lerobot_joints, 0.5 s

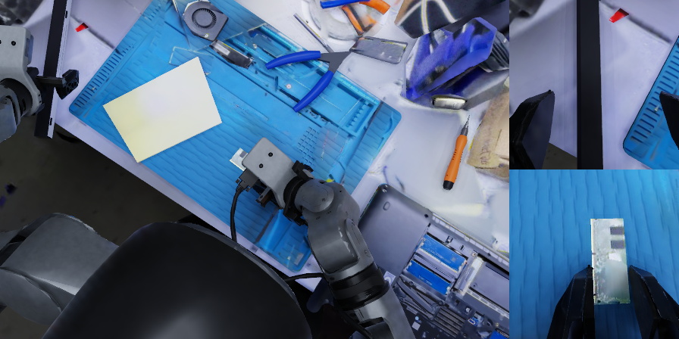R joints -34 -15 51 -6 1 48 37, 202 66 15, 5 64 -76, 100 -10 -2, 26. L joints 27 43 44 -8 -53 53 -1, 149 417 49, 56 29 -77, 47 -88 2, 78. Camera 104 9 752, 13 9 -99, 55 -83 0
{"right_j1.pos": -34.1, "right_j2.pos": -15.1, "right_j3.pos": 50.9, "right_j4.pos": -5.5, "right_j5.pos": 0.8, "right_j6.pos": 48.3, "right_j7.pos": 37.1, "right_grip.pos": 32, "left_j1.pos": 27.1, "left_j2.pos": 43.1, "left_j3.pos": 44.4, "left_j4.pos": -8.4, "left_j5.pos": -52.6, "left_j6.pos": 53.2, "left_j7.pos": -1.4, "left_grip.pos": 98}

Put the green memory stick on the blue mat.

{"right_j1.pos": -34.5, "right_j2.pos": -15.0, "right_j3.pos": 51.2, "right_j4.pos": -5.2, "right_j5.pos": 0.8, "right_j6.pos": 47.7, "right_j7.pos": 37.4, "right_grip.pos": 0, "left_j1.pos": 27.9, "left_j2.pos": 43.7, "left_j3.pos": 45.6, "left_j4.pos": -8.1, "left_j5.pos": -52.5, "left_j6.pos": 53.8, "left_j7.pos": -1.2, "left_grip.pos": 100}
